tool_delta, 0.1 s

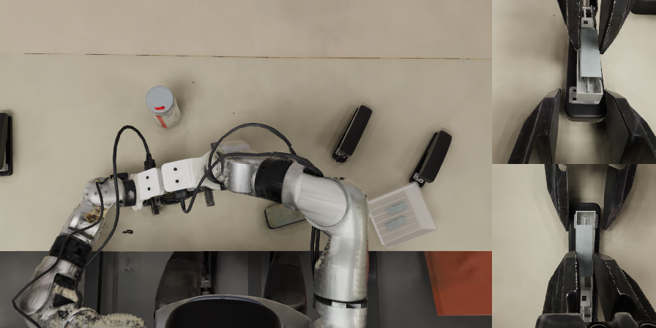R -50 815 99, -29 95 -8, -18 2 98, 12. L -83 846 93, 89 43 16, 18 -1 -98, 29. Camera 855, 3 99 16, 100 -3 0

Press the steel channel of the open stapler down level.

R498499503500498499496 L500500500500500500471
